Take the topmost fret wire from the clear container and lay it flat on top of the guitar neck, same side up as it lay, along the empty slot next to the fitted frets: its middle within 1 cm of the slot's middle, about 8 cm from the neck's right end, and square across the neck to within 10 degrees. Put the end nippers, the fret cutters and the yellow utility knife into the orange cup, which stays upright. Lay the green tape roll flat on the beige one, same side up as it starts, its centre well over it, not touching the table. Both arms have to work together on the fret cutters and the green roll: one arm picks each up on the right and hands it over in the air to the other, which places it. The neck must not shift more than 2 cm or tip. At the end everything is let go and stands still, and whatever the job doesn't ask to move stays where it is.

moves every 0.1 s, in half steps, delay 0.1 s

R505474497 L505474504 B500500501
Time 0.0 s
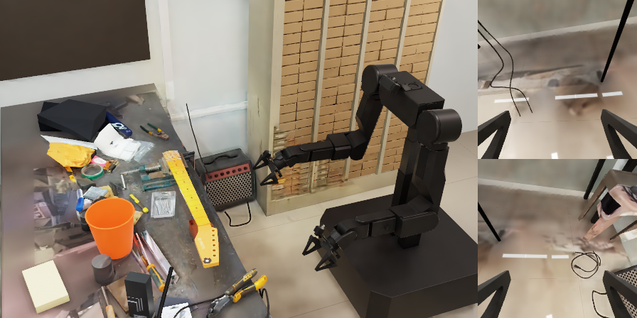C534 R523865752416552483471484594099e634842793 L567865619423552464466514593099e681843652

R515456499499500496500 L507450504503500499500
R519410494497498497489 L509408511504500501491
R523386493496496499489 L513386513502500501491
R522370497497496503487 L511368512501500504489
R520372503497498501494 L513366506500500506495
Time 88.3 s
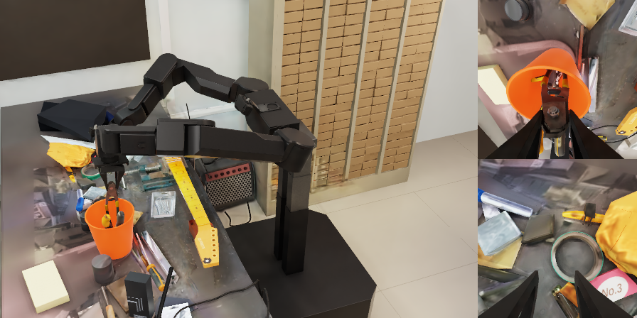C534 R371798687446576464445500584039e433733766 L404763598497598479593511535028e476710602

L498496506
L499498504
hold
hold
L500504500
L502508501
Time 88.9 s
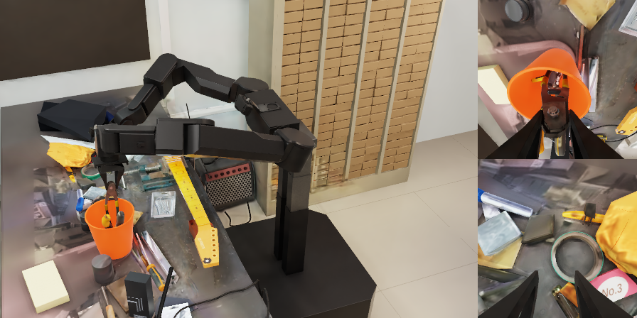C534 R371798687446576464445500584039e433733765 L404763598497598479593511535028e476710603

L503510499
L504514501
L503516499
L504516499
L505518497
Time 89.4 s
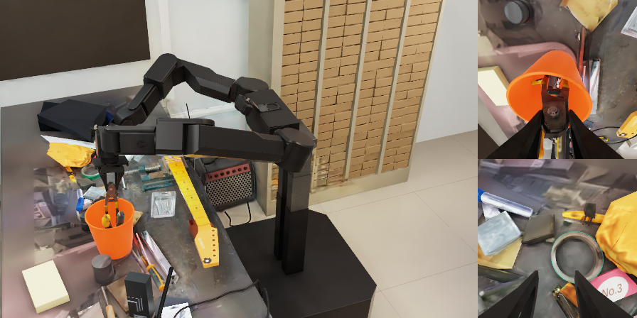C534 R371798687446576464445500584039e433733765 L403765599496597478593512535028e476710603

L506522496
L506522494
L506524494
L506524494
L506522496e503514478
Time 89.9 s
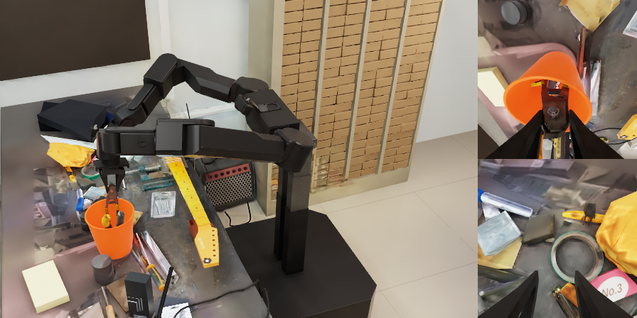C534 R371798687446576464445500584039e433733765 L404768599496597477593512535028e476710602

L506524496e504514476
L504526499
L506524496
L505522497
L505522497
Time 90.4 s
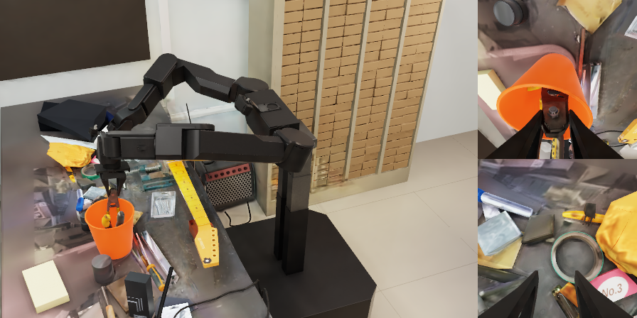C534 R371798687446576464445500584039e433733765 L404771599496597476593512535028e476712600

L505520497
L505516497
L504512495
L506512496
L504510495
L503510497
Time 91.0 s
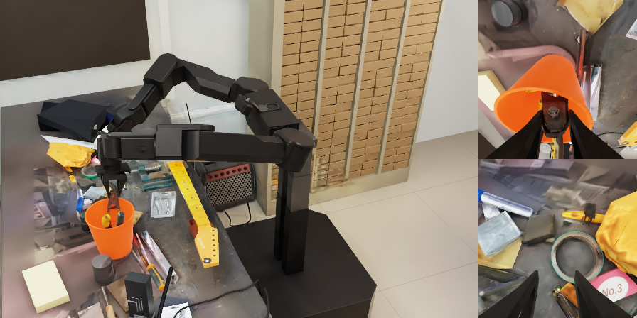C534 R371798687446576464445500584039e433733765 L404773599496597477593512535028e476712599

L503508499
L503504499
hold
hold
hold
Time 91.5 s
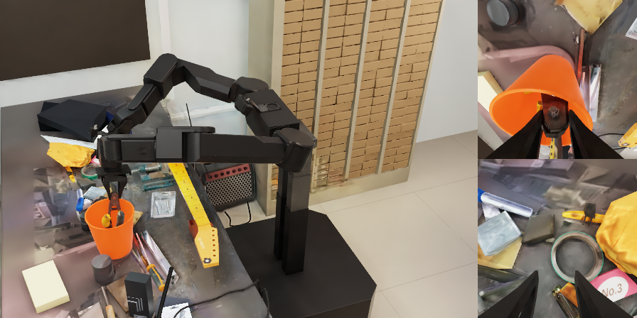C534 R371798687446576464445500584039e433734765 L405774599497597477593511535028e476713598

hold
R489518490
R477534480
R482530485
R482522490
R479518493
R482524490
